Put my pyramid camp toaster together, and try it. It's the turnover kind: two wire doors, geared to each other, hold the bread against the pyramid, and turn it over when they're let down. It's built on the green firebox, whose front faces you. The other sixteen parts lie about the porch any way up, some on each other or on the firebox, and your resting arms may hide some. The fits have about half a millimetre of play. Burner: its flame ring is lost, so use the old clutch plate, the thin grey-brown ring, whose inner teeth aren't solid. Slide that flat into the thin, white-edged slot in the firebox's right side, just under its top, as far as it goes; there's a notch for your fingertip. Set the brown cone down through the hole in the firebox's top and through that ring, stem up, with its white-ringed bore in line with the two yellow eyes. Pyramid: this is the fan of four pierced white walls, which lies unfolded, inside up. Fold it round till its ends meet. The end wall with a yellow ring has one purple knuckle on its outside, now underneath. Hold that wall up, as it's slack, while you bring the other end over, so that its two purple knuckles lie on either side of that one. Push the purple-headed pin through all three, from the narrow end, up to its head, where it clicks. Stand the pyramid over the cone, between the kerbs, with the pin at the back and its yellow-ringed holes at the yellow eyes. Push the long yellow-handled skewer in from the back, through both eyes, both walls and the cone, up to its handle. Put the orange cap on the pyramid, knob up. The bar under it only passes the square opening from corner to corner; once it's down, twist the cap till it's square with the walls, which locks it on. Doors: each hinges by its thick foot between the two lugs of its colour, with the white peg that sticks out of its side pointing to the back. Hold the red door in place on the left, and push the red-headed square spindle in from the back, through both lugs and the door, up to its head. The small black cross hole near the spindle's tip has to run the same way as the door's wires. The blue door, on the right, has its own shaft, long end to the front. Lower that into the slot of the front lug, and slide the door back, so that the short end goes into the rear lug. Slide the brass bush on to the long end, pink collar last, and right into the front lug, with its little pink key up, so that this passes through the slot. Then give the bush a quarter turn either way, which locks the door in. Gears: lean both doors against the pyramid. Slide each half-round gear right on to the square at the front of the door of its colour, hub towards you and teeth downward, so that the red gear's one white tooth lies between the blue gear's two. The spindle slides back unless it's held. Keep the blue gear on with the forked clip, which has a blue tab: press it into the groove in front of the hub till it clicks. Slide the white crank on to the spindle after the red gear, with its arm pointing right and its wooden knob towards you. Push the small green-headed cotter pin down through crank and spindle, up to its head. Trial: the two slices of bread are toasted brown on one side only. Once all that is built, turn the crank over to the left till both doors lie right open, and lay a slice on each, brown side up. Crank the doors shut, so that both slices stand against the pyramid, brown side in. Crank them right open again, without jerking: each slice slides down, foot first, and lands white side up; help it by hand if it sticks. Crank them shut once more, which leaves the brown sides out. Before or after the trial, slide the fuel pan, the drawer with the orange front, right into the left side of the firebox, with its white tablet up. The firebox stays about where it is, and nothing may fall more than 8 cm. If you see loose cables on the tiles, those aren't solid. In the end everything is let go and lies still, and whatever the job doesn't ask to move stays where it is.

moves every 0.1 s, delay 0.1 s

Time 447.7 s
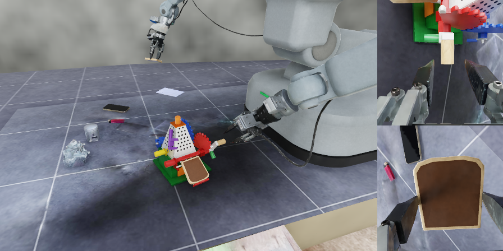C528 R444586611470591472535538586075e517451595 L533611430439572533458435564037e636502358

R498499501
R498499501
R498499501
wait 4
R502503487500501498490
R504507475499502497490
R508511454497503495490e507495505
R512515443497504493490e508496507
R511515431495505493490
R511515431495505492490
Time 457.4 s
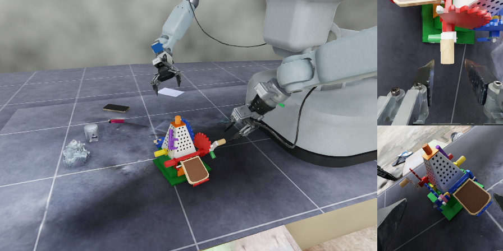C528 R479588487516542411406533499101e514487587 L532610431446581521453450573037e632506360

R502489510489492522500
R502491510490494520500
R501493509493495516500
R500494507494496513500
R499496504496498509500
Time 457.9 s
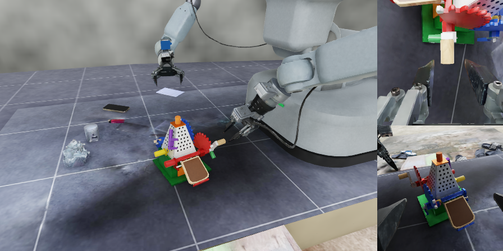C528 R479583491515531406401499484101e517489589 L532610431446581521453450573037e632506360

R501499504498499505500e509508505
R501499502e509508505
hold
hold
hold
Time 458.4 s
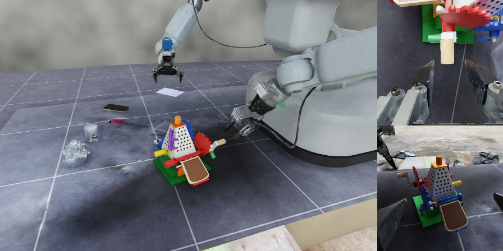C528 R479582491514530406402494483101e519490591 L532610431446581521453450573037e632507360

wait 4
L497506501
L494511502
L493512503
L494509502
L497505502
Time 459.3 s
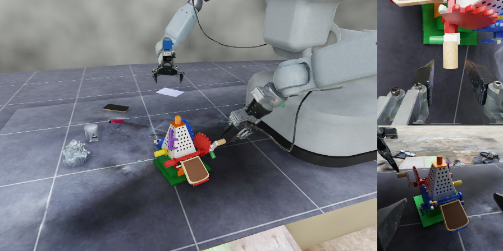C528 R479583492514530406402494483101e519490591 L530615431446582521453450573037e631509361

L497504502
L496505503
L495506503
L495506504
L495505504
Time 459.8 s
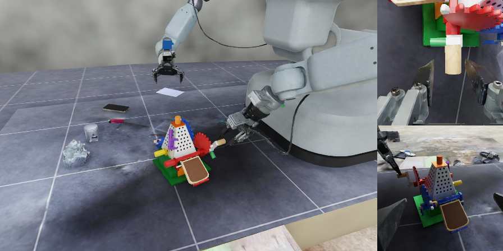C528 R479583492514530406402494483101e519490591 L529617432446582521453450573037e630512363

L497502503501500500464
L499500501501500500464
L499500501501500500475
L499500500500500500483
L499500500500500500483
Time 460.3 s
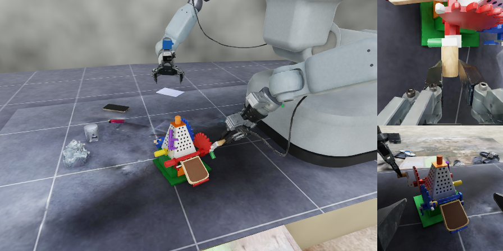C528 R479583492514530406402494483101e519490591 L528618432446582522453450573018e629513363

L499500500500500500483
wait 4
L499498502
L498497503
L496495506
L495494508
L493493511
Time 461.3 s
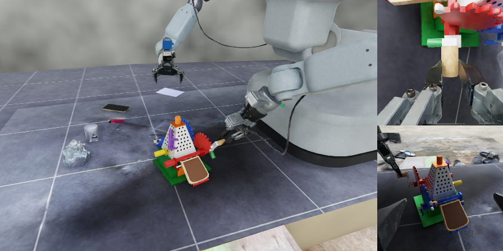C528 R479583492514530406402494483101e519490591 L528617433447582521453451573019e629514364

L492493513
L491494514
L492496513
L492499512
L492501512
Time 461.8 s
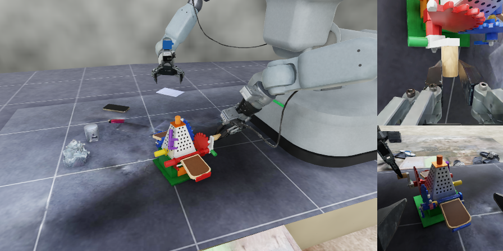C528 R479583492514530406402494483101e519490591 L524615439447582521453450573019e626518366

L493502512
L493504511
L493506511
L494507510
L495508509
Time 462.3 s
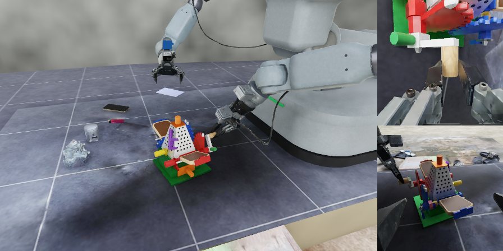C528 R479583492514530406402494483101e519490591 L520618445446582522453450573019e623523370

L495509508
L495511507e500510511
L496511506e500510511
L497512505
L497512504
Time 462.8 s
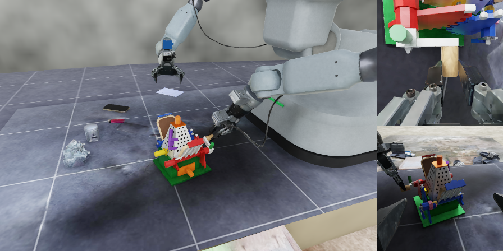C528 R479583492514530406402494483101e519490591 L518623448447582521453450573019e622527374

L498507502
L499507501
L499507501
L500508501
L500504501
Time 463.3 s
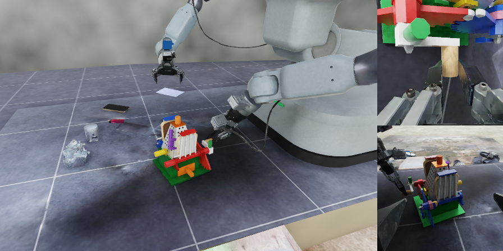C528 R479583492514530406402494483101e519490591 L518627448447582521453450573019e621529376

L500504500
L500505500
L500505499
L500504499
L500504499
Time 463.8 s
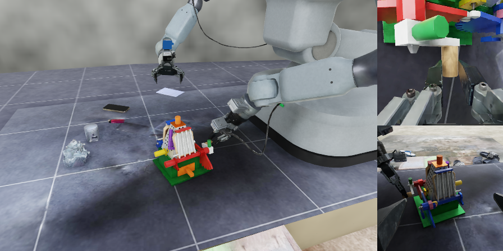C528 R479583492514530406402494483101e519490591 L518630448447582522453450573019e621529377

L500502499
hold
hold
hold
L500498500
L499496501
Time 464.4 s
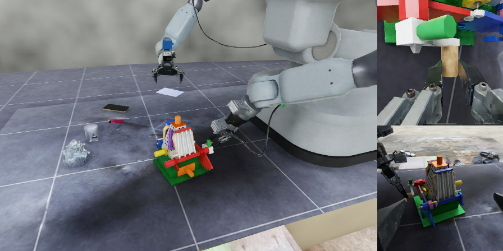C528 R479583492514530406402494483101e519490591 L518630448446582521453450573019e621529377

L499493501
L499491502
L499488501
L499486501
L500485499
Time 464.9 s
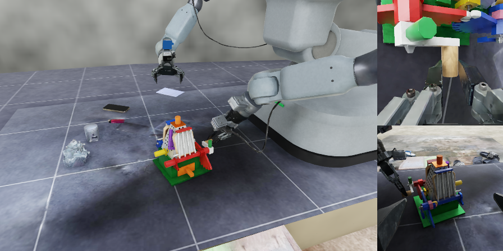C528 R479583492514530406402494483101e519490591 L518626448446582521453450573019e621528376

L501485498
L502486497
L502487495
L503487494
L504488493
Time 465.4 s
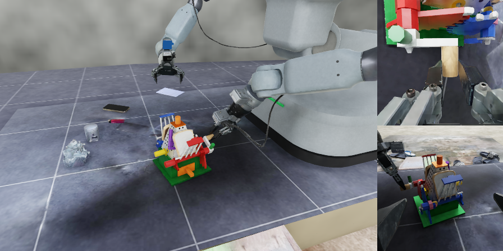C528 R479583492514530406402494483101e519490591 L519620446446582522453450573019e623525373

L505490492
L505491491
L506492490e511492494
L506493489e512491495
L507495489
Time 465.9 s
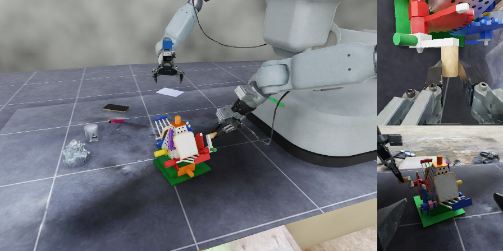C528 R479583492514530406402494483101e519490591 L522616442446582521453450573019e627521369

L507497488
L507499488
L507500488
L506501489
L505502491
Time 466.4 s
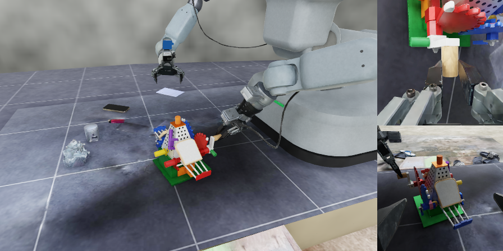C528 R479583492514530406402494483101e519490591 L526616436446582522453450573019e630517366

L504502493
L503502495
L502502496
L503503495
L503503495
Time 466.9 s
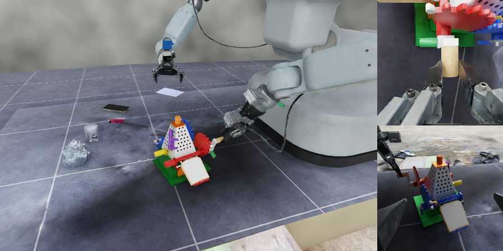C528 R479583492514530406402494483101e519490591 L527617434446581522453450573019e631515365

L502503496
L502503496
L502503497
L501502497
L501501498
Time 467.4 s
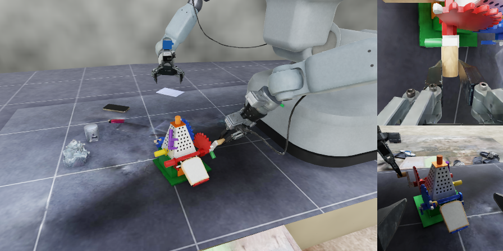C528 R479583492514530406402494483101e519490591 L528617433446581522453450573019e631514365

hold
hold
hold
hold
hold
hold
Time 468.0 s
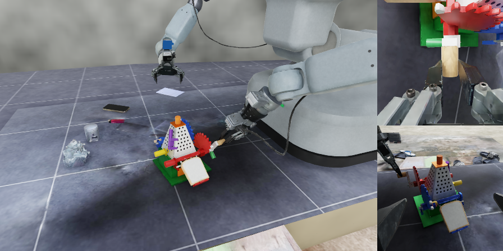C528 R479583492514530406402494483101e519490591 L528618433446582522453450573019e631514365

hold
L499499501
L498499502
L497497505
L495495508
L493493511
L492493514
L491495515
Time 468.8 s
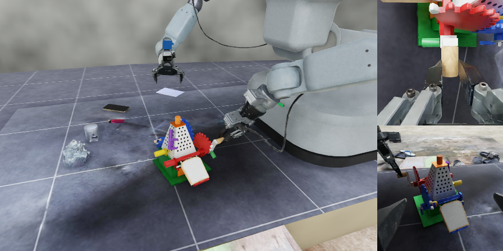C528 R479583492514530406402494483101e519490591 L526616435447582521452450573019e630516366

L491497514
L492500513
L492502512
L493503512
L493505511
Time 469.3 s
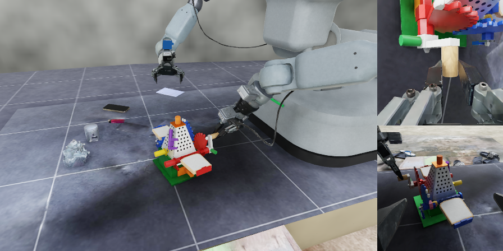C528 R479583492514530406402494483101e519490591 L522616442446581522453450572019e627521370

L494507510
L494508509
L495509508
L495510508e498511511
L496511507e499510511
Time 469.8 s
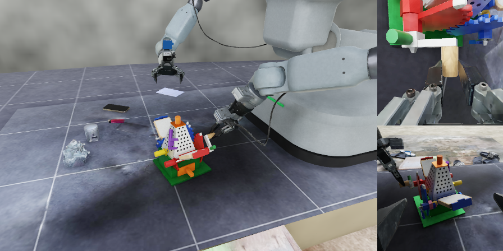C528 R479583492514530406402494483101e519490591 L519620446446581522453450573019e625526374

L496512506
L497513504
L498513503
L499513502
L499511501
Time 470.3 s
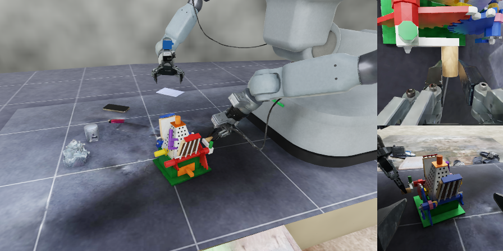C528 R479583492514530406402494483101e519490591 L518626448446581522453450572019e624529377

L500509500
L500505500
L500505500
L500506500
L500506499
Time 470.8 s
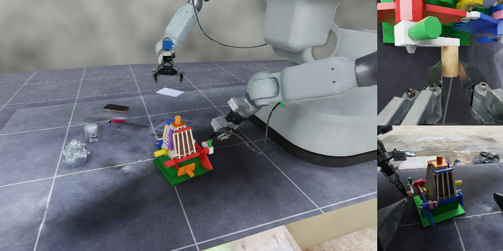C528 R479583492514530406402494483101e519490591 L518629448446582522453450572019e624530378

L500505499
L500504499
L500502499
hold
hold
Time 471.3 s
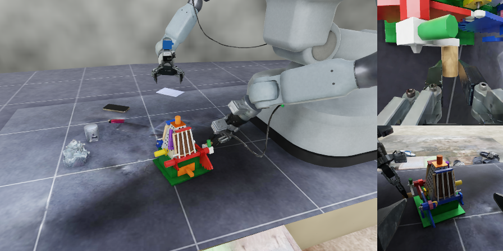C528 R479583492514530406402494483101e519490591 L519630448446582522453450572019e623530379

hold
L500500500500500501514
L500500501500500501513
L500500500500500500511
hold
L501500501
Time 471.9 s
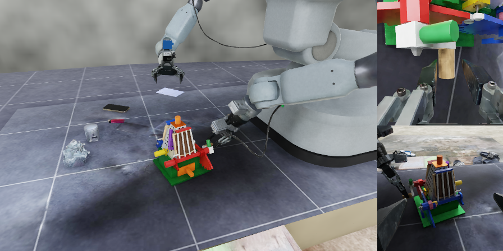C528 R479583492514530406402494483101e519490591 L518630447445581521453449572030e624530378

L501500501
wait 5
L503496500
L506492498
L511483496
L514477494
L518469494
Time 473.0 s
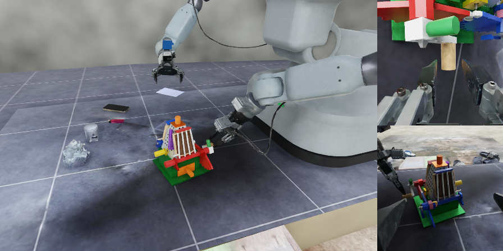C528 R479583492514530406402494483101e519490591 L522625445446582521453450573030e627526375

L522464493
L519467495501500501520
L515473497501500501520e517482490
L510482499501500501514e513489495
L506489499
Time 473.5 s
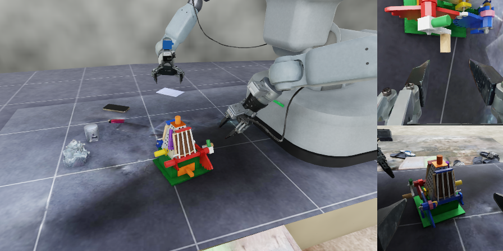C528 R479583492514530406402494483101e519490591 L531612442446581522453449572050e634517368

L503495499
L500498500
hold
hold
hold
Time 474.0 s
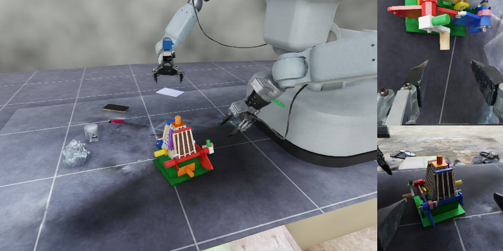C528 R479583492514530406402494483101e519490591 L532610442446581522453449572050e635516367

hold
hold
hold
hold
hold
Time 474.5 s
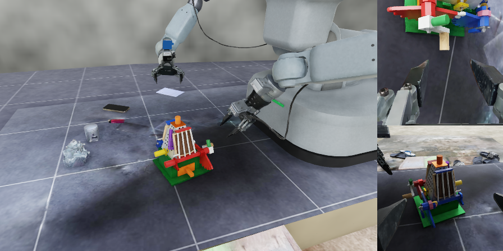C528 R479583492514530406402494483101e519490591 L532610442445581522453449572050e635516367

hold
hold
hold
hold
hold
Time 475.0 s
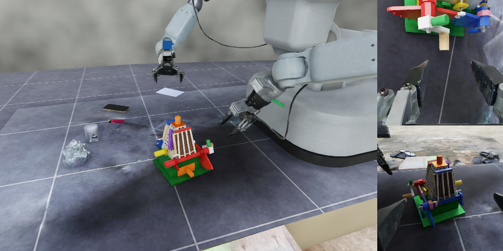C528 R479583492514530406402494483101e519490591 L532610442445581522453449572050e635516367

done
